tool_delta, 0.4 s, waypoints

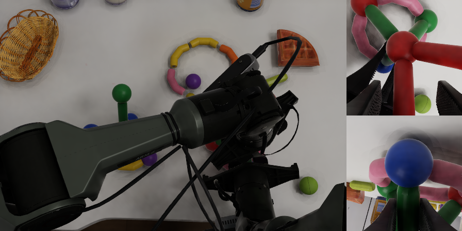R 132 753 209, 6 63 77, -98 20 -9, 17. L 133 672 212, 19 98 10, 76 -21 61, 46. Camera 805, -1 93 36, 100 1 0

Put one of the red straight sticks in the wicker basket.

R500500500500500500488 L495495503501500499501
